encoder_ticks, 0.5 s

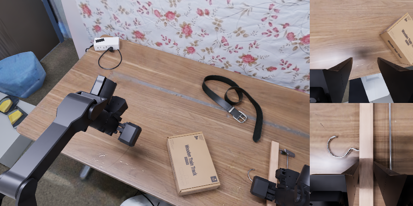R joints -13 114 74 -29 -5 -11, 433 -333 20, 37 0 -93, -2 -100 -1, 23. L joints 1 101 93 -63 13 7, 395 217 173, 31 -23 -92, -17 -97 18, 50. Camera 143 13 783, 54 19 -82, 35 -94 1
1898,3350,2895,1719,1991,1925,23,2059,3196,3101,1329,2201,2128,50

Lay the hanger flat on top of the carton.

1931,3283,3006,1543,2004,1956,0,2059,3196,3101,1329,2201,2128,50
